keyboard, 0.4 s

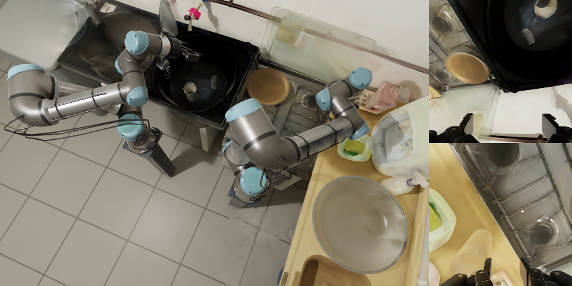R 593 1126 536, 22 97 12, -62 4 78, 40. L -89 967 714, 60 69 40, -68 17 71, 88. Camera 1369, 0 96 29, 100 0 0

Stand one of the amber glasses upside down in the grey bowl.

R> d26 f10 s10 i1 e7 j1 z45
